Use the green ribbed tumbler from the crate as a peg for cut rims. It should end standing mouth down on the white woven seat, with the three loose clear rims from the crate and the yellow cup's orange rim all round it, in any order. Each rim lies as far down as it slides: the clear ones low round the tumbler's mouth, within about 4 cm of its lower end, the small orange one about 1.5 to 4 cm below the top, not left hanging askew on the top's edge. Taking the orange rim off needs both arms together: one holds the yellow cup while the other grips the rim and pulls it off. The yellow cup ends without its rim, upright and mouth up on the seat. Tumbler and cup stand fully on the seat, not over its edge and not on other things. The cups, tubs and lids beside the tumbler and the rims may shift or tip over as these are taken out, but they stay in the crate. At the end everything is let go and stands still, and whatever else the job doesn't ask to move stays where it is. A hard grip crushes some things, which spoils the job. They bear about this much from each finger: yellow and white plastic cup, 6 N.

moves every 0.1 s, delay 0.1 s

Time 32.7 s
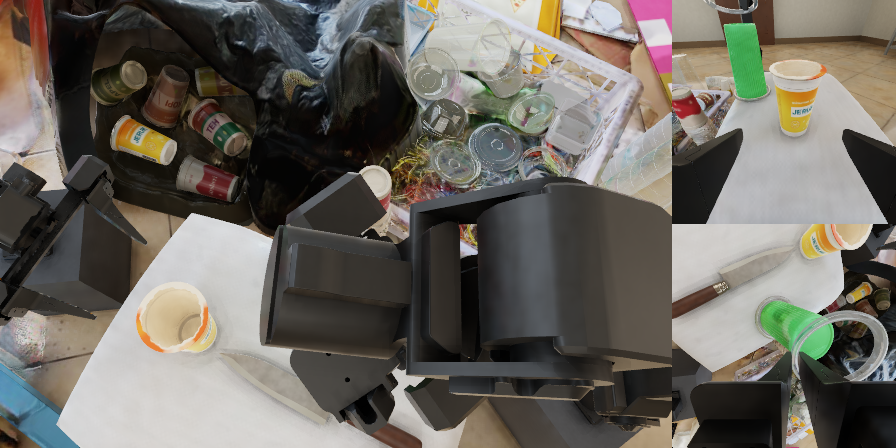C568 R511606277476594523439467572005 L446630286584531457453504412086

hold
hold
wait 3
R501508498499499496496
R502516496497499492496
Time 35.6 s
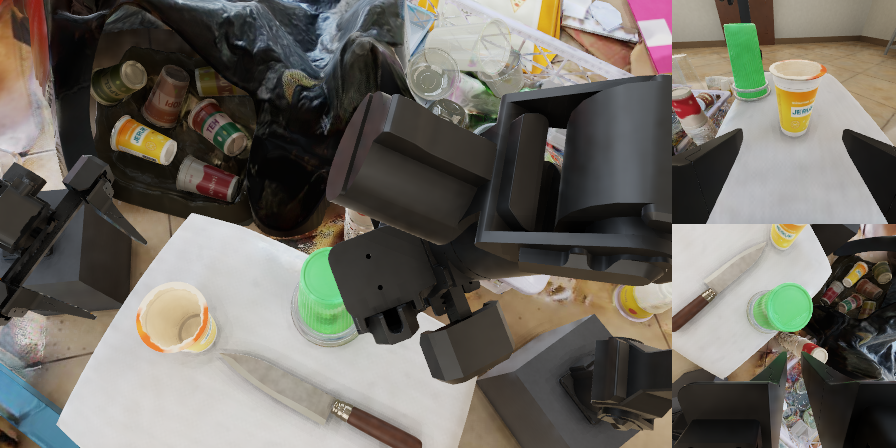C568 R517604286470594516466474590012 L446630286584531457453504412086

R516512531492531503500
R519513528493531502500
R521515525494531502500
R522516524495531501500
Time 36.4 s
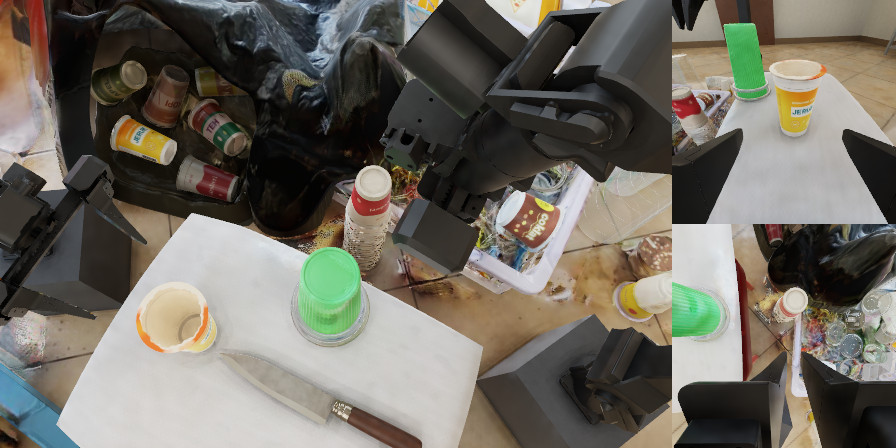C568 R531615304483596522550490586012 L446630286584531457453504412086

R524516523496532501500
R525517524496532501500
R525520524496532501500
R526521524496532501500
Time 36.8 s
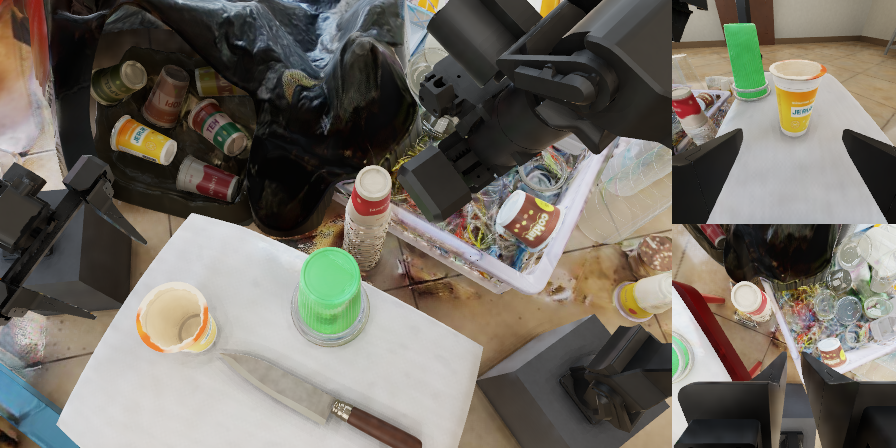C568 R539622312492597523582494556012 L446630286584531457453504412086

R527523525496531501508
R528523526496532502508
R530526526496532502505
R530528526497532502500
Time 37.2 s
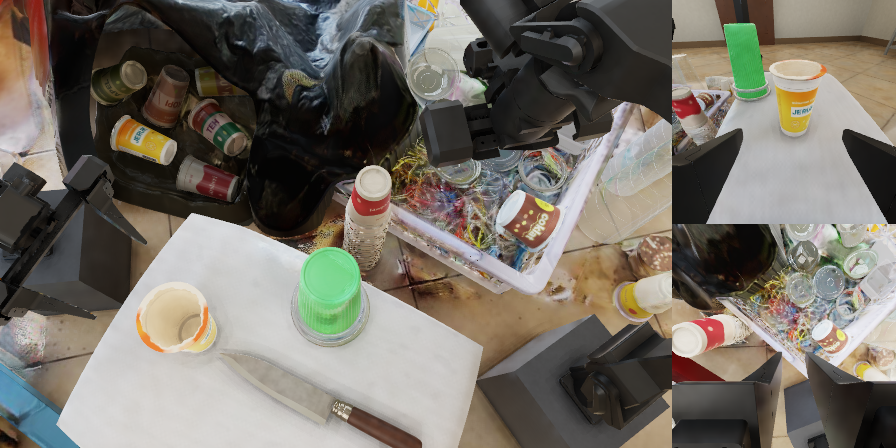C568 R548631322500598520599497516021 L446630286584531457453504412086

R531530527497532502500
R532532527496532502500
R534535528497532502500
R535537529497531502500
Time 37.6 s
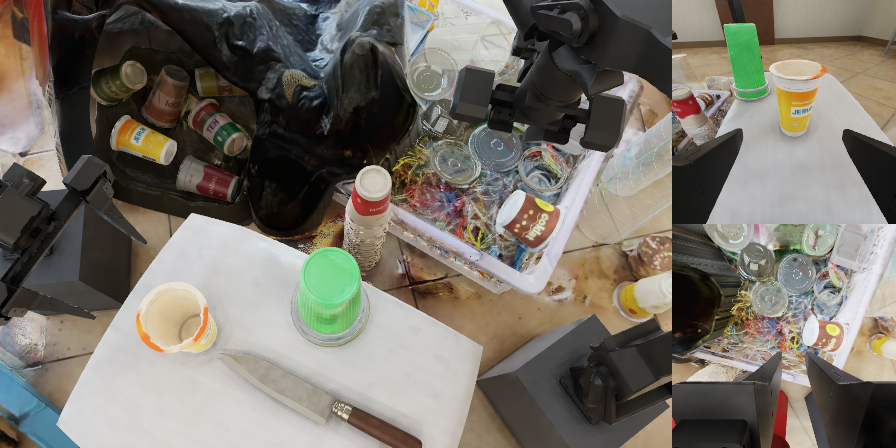C568 R559643333506599514596498471021 L446630286584531457453504412086

R538540529497532503500
R538541530498532503500
R538542531498532503500
R538542531498531503500
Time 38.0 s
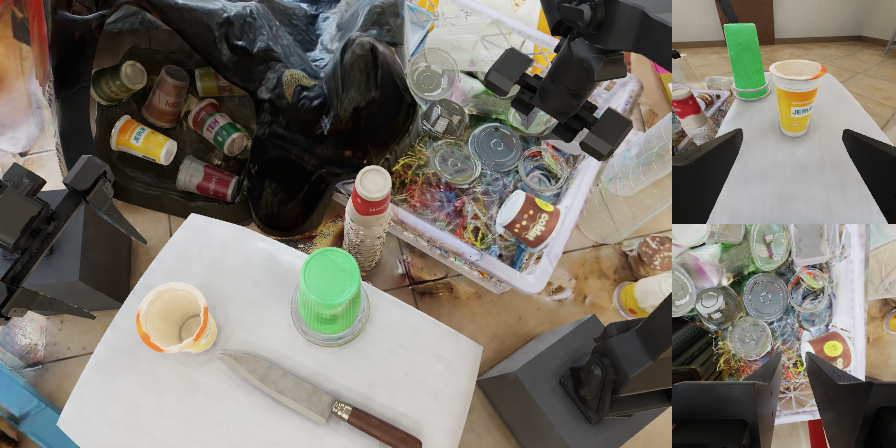C568 R572659346508599507574499433021 L446630286584531457453504412086

R534542528498528503500
R530543526498525502500
R519544521499516501500
R510545516499508501500
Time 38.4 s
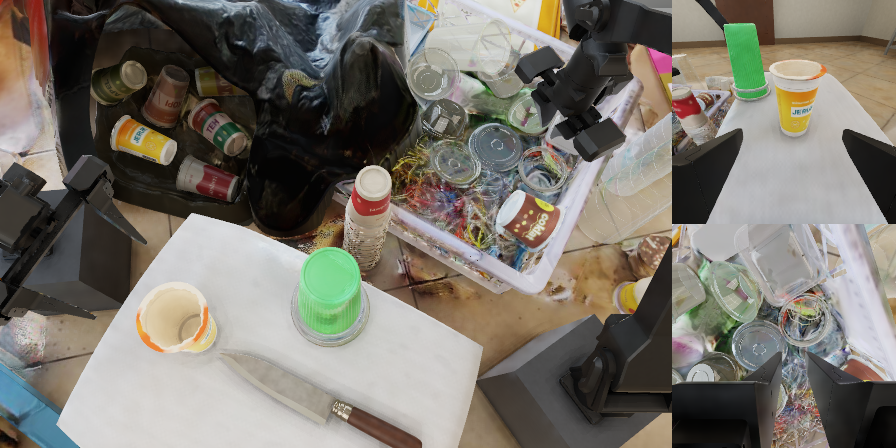C568 R584676359508600501545498411021 L446630286584531457453504412086

R504535510
R501526507
R500512504
R500504501
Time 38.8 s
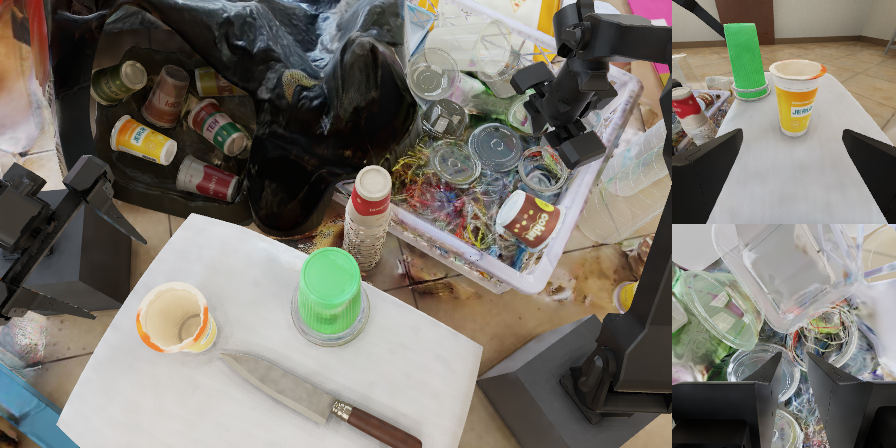C568 R586689362507600500541497409021 L446630286584531457453504412086

hold
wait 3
R500510500
R501519501
R501520501
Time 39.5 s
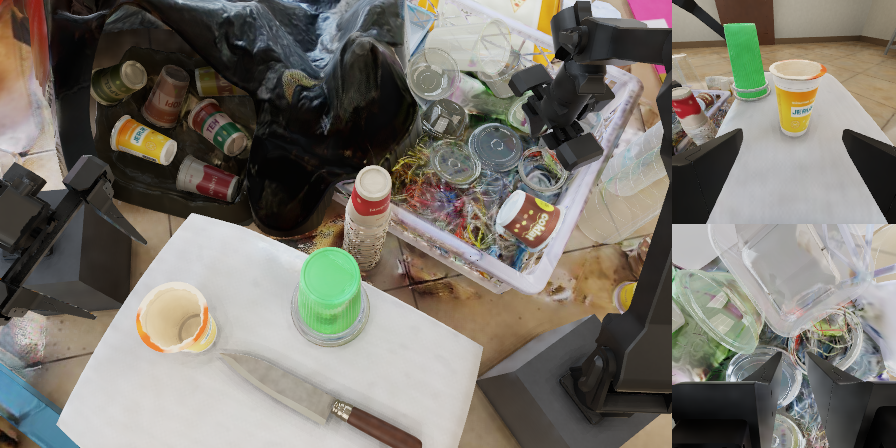C568 R586692363507600500541498409021 L446630286584531457453504412086

R501515500
R500508500500501500480
R499504500500501500480
R500501501501500500494
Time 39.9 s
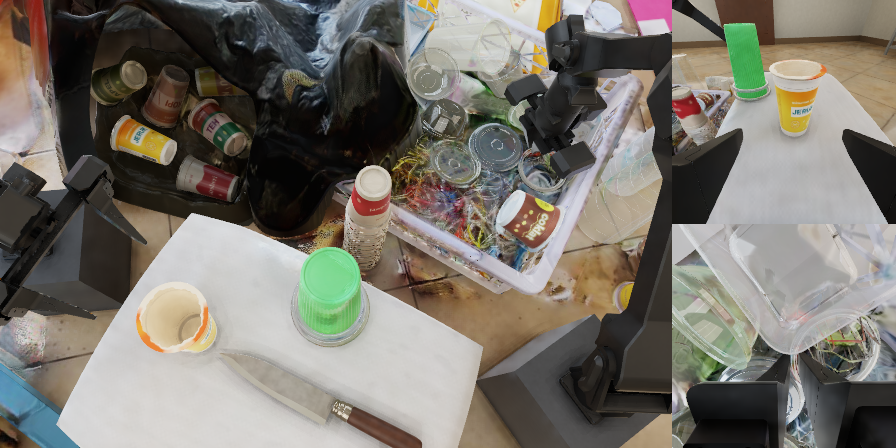C568 R586697363507600500540497409006 L446630286584531457453504412086

hold
hold
hold
hold
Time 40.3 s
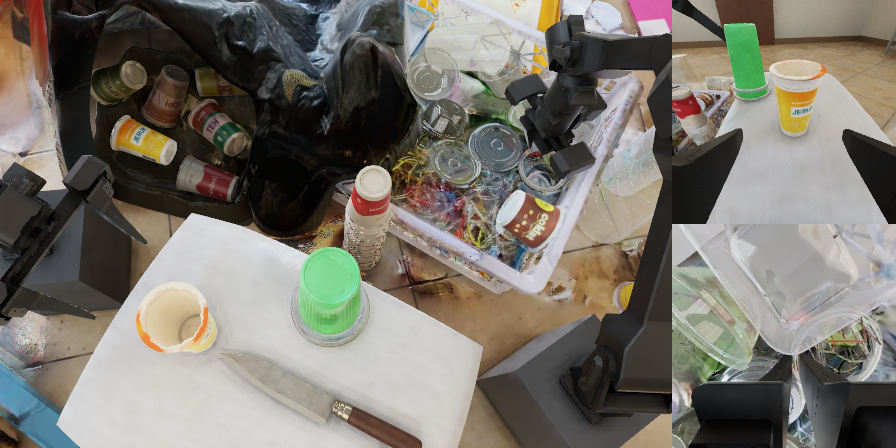C568 R586697363507600501540498408004 L446630286584531457453504412086

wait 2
R500487500
R499474500
R496456500501498500497
R492447496501495499497
R483443488502488498497
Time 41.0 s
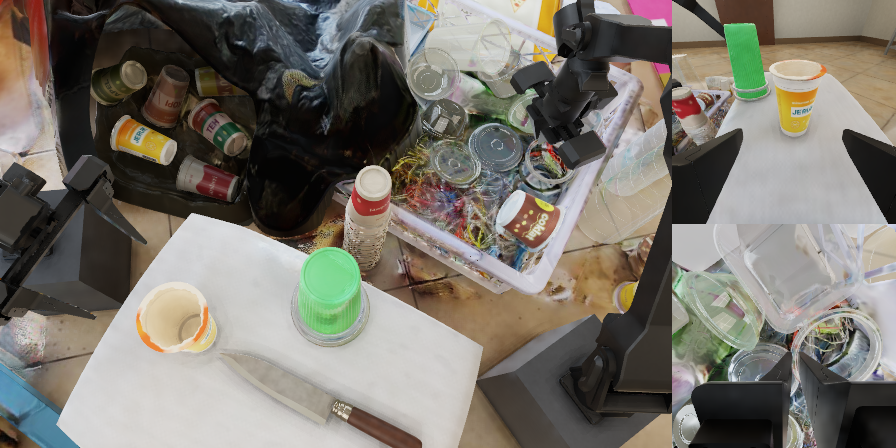C568 R585686362507600501542498409004 L446630286584531457453504412086

R475445481503481498497
R470451473502476497497
R467454471502475497497
R466455470503474497497
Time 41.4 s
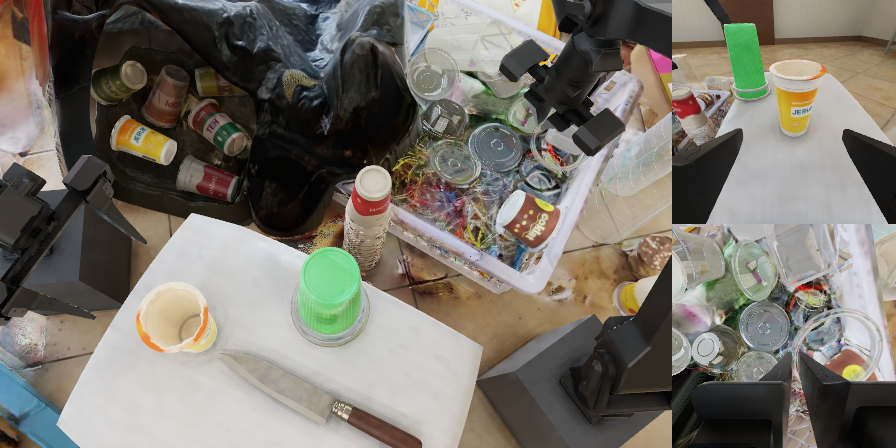C568 R576664353509599506565499424004 L446630286584531457453504412086

R466454470503474497497
R466455470504473497497
R465456471504473498497
R463457471504472497497
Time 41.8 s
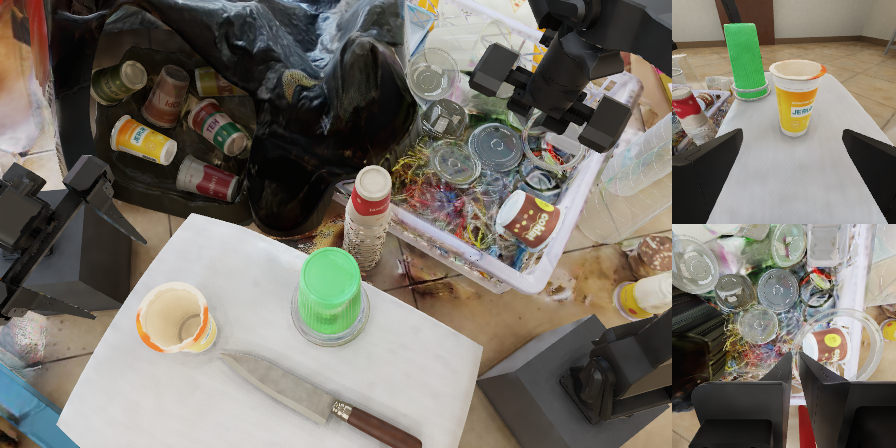C568 R563646340508599514588499453004 L446630286584531457453504412086

R461457472504471497497
R460458472505471498497
R459460472505470499497
R458462474506470499497
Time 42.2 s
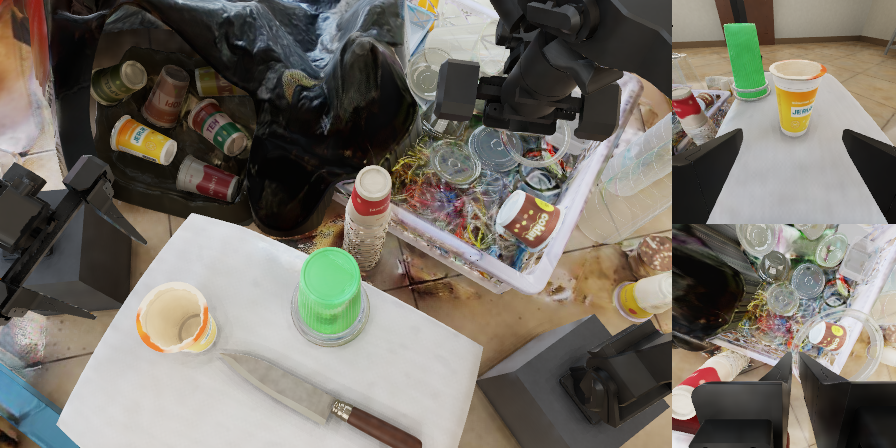C568 R549630328503597522600498491004 L446630286584531457453504412086

R458464475506470499497
R457467476506470499497
R457469477506470499497
R457470476506470500497
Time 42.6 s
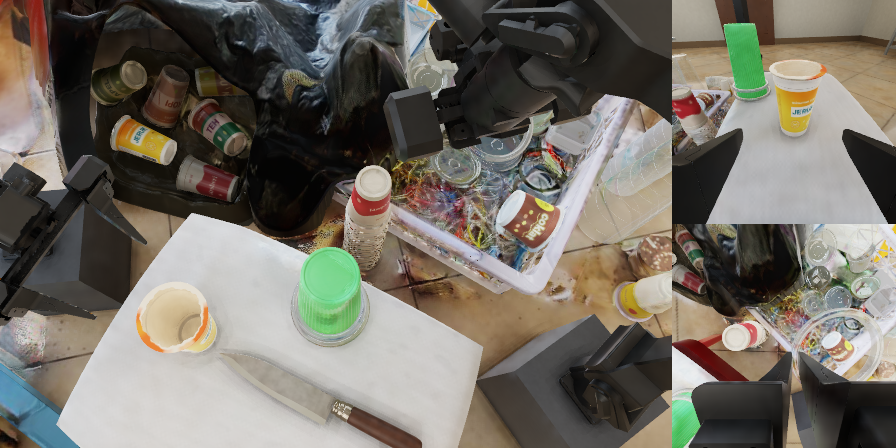C568 R534617318493596529594497533004 L446630286584531457453504412086

R457471476506470500497
R459475470505470499497
R460478464504469499497
R465486454503470499497
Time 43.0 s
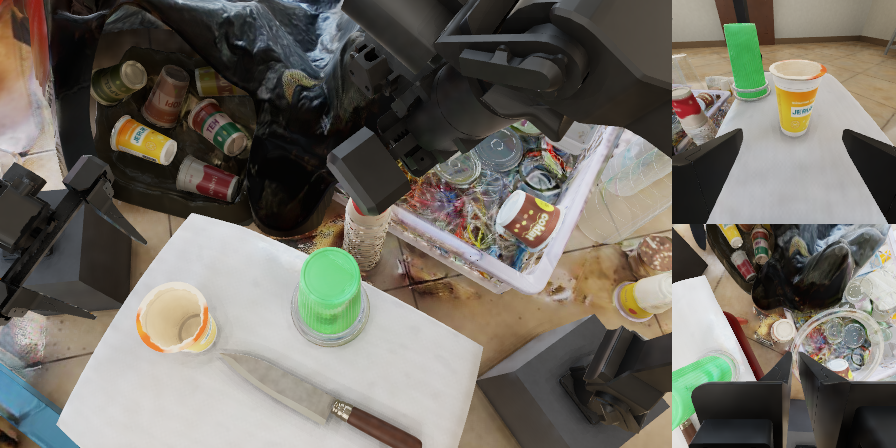C568 R519607308481593530572492569004 L446630286584531457453504412086

R469491447502471499497
R474498442501474498497
R478501441500476497497
R482503445499480497497
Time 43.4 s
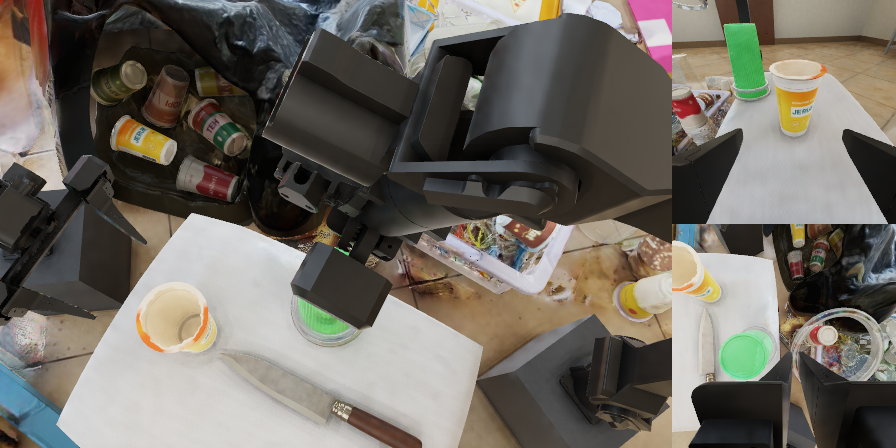C568 R508604288473593523540490591004 L446630286584531457453504412086

R485503452500482498497
R489502465500487499497
R492501475500490499497
R496500489500496500497
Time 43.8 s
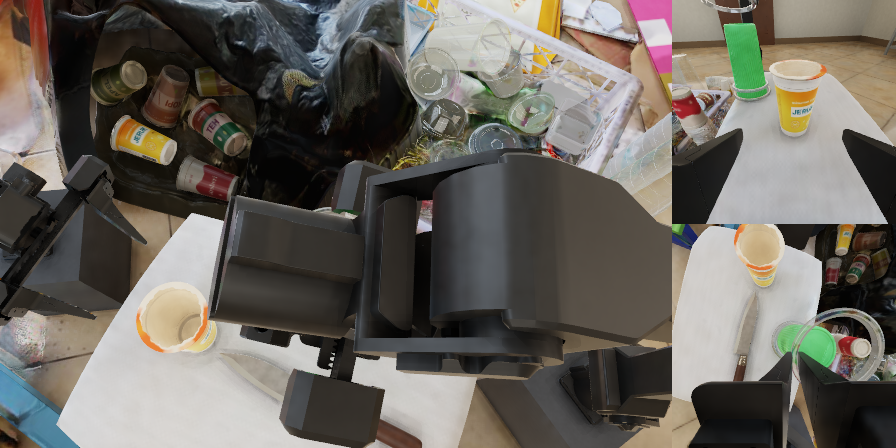C568 R503605271471594516519489598004 L446630286584531457453504412086

R499500496
hold
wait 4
R501508499497499497497
R501517498495499493497
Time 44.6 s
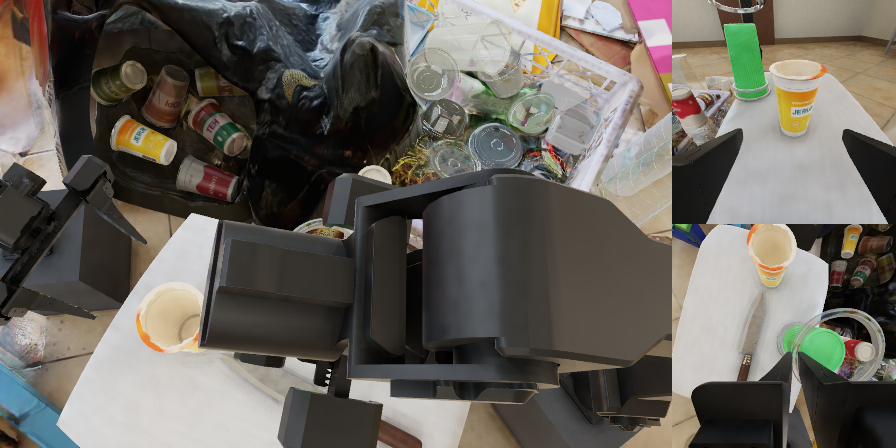C568 R503605270471595515516489598004 L446630286584531457453504412086

R500520499496500492497
R500519499498500493497
R500517500499500495497
R500516500499499495497
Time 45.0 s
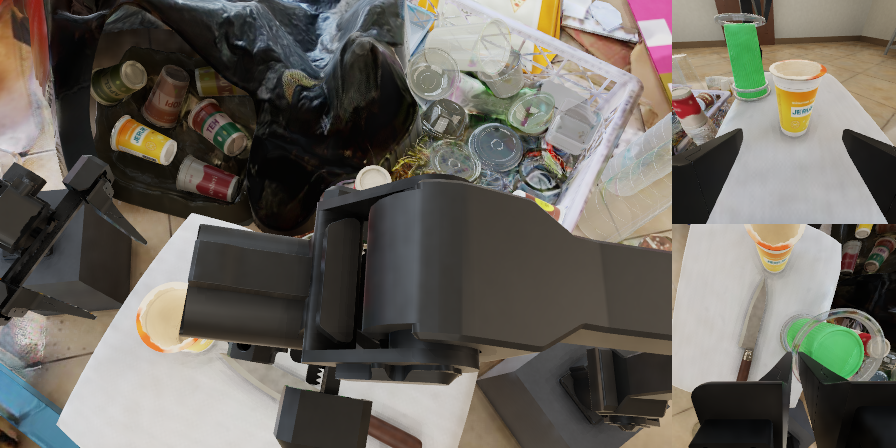C568 R503612269480597511515492599004 L446630286584531457453504412086

R499510499499500496514
R499504497499500498510
R500500497500500500509
R500500499500500500495
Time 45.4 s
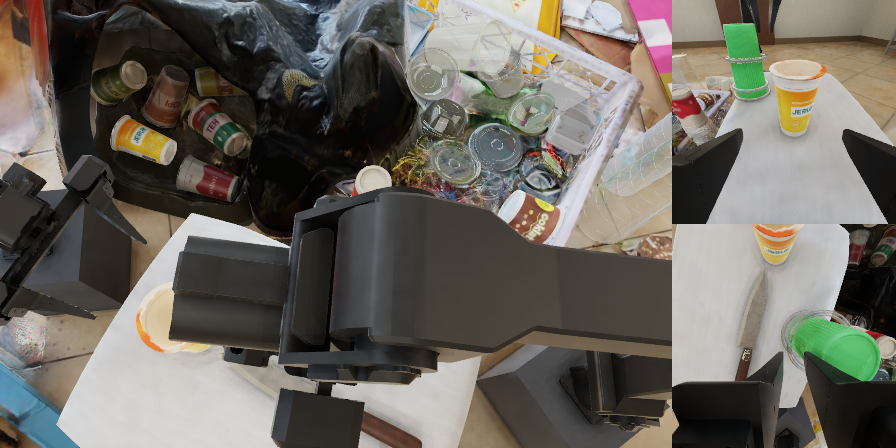C568 R503615269484598510514492599014 L446630286584531457453504412086

hold
hold
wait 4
R503489499500500505500 L507502495499500499480
R506477498501500510500 L514506491498501498480
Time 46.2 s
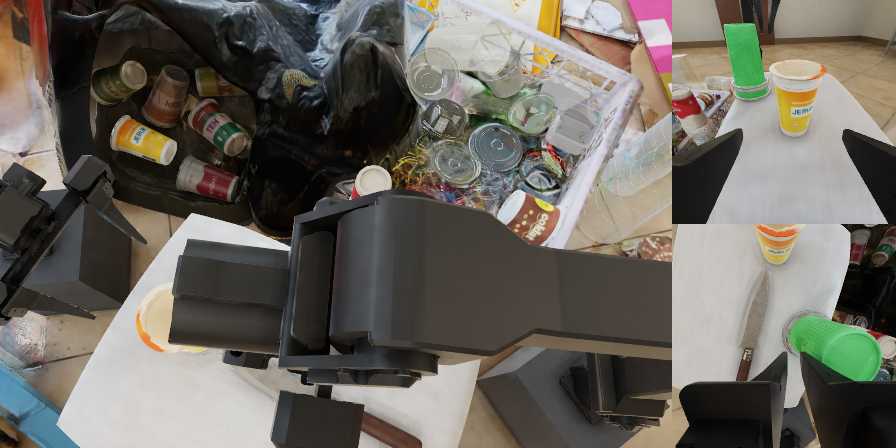C568 R503615268483598510514493599012 L447630285584531456453504412080

R505471498501500513500 L520508486498502497491
R503471498501500513500 L523509483498502496509
R489480501500499511540 L524508483499501497500
R476489503499498508540 L523508486
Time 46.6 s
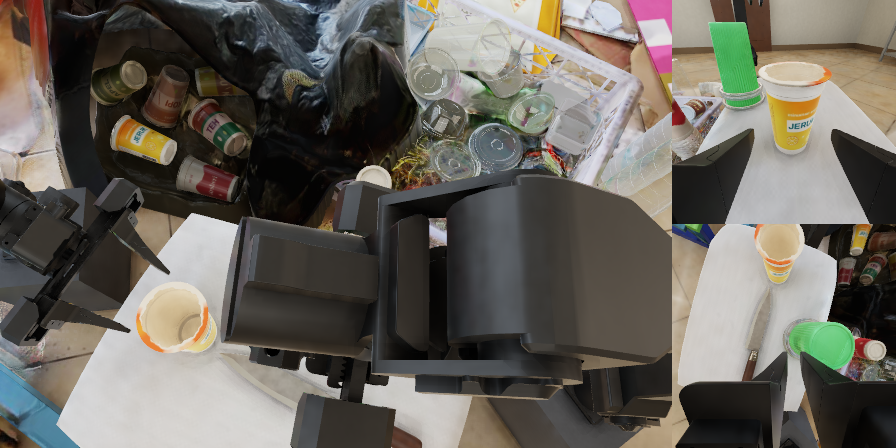C568 R504605268468594511515494599018 L455633280585526454451503413066

R461497505499497506540 L521506489
R451500506498497506534 L520506490
R449505506498497506521 L516506492
R451509506498497505505 L512503493
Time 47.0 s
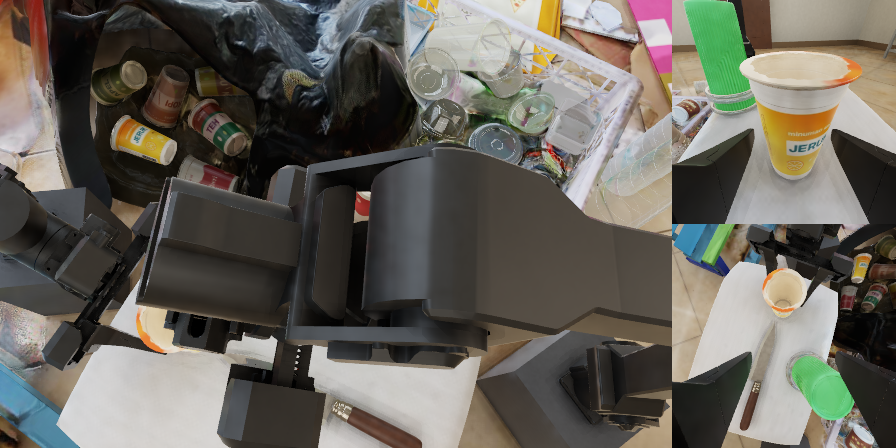C568 R488605270459591507512498599080 L463637275585528455452503412066

R463518504499498503500 L507502496
R475525502499499502500 L502501499
R486524502
R490520501
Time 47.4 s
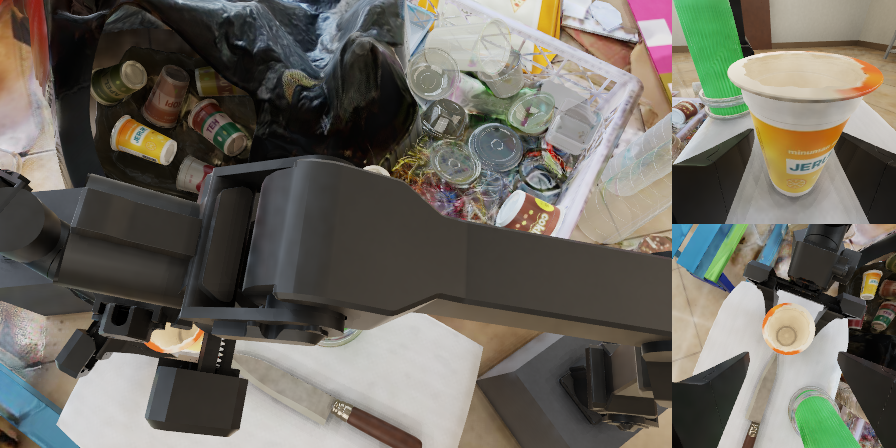C568 R475613271455589505510500599080 L466638274585528455452503412066

R495510500
R498503500
hold
hold
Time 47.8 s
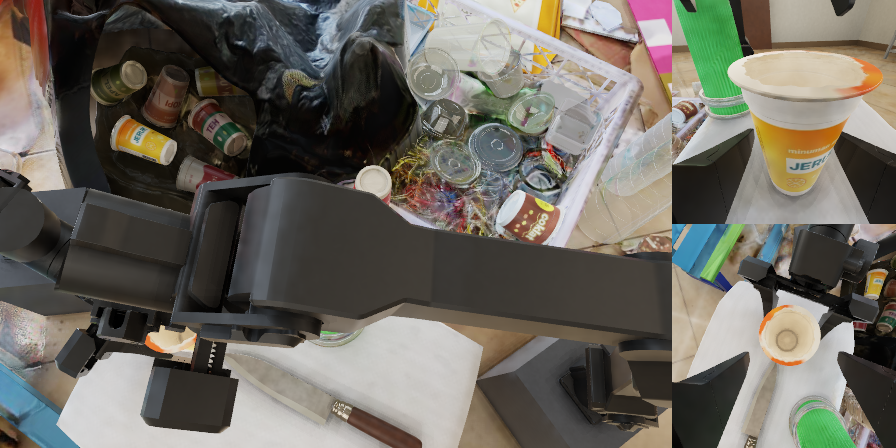C568 R473617272455589505510500599080 L466638274585528455452503412066

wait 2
R492506500 L499498500499501500492
R483510500500499500500 L498495501499501499492
R483514500 L498496501
R488514500 L499498499
R492512501 L500499500500500500495
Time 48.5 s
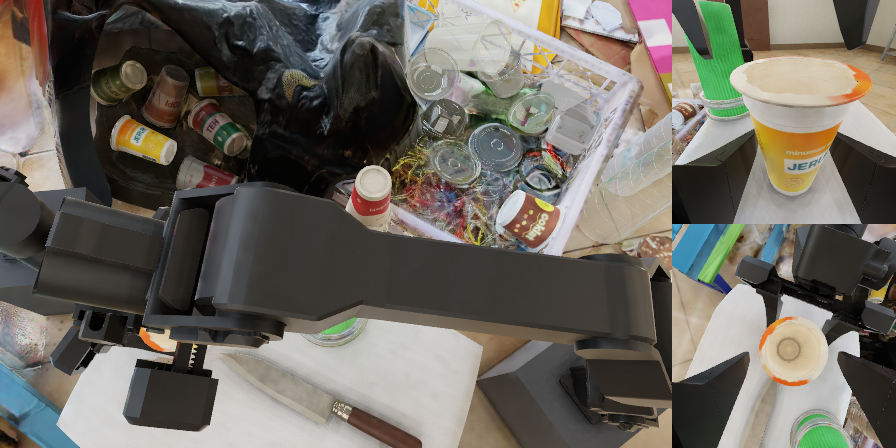C568 R468621272456589504509500600080 L465637274584527453451503413058

R494511501 L500500500500500500495
R497507501500500500484
R499501500500500500484
R500499500500500500494
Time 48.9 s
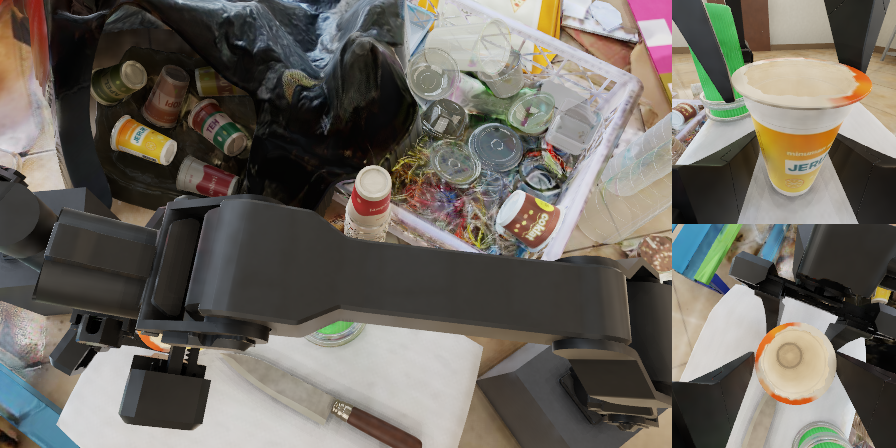C568 R466624272455589504509500600069 L465637274584527453451503413054

hold
hold
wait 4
R500494500
R500489500
